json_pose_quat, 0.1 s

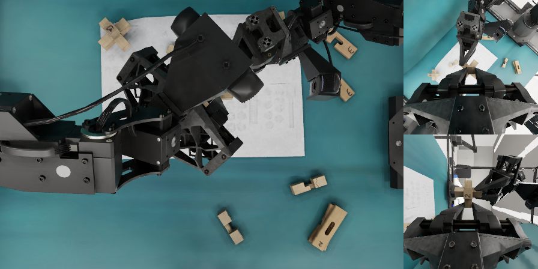R 95 -5 231, -51 86 -1, 0 1 100, 18. L 59 -2 263, 37 -43 -82, -73 -69 3, 18. Camera -4 6 698, 2 0 -100, 1 -100 0
{"right": {"position": [0.095, -0.005, 0.231], "rotation": [0.188, 0.184, -0.686, -0.679], "gripper": 0.018}, "left": {"position": [0.059, -0.002, 0.263], "rotation": [0.129, 0.879, -0.373, 0.266], "gripper": 0.018}}

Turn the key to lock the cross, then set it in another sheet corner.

{"right": {"position": [0.096, -0.005, 0.231], "gripper": 0.000}, "left": {"position": [0.059, -0.005, 0.262], "rotation": [0.067, 0.932, -0.205, 0.290], "gripper": 0.000}}
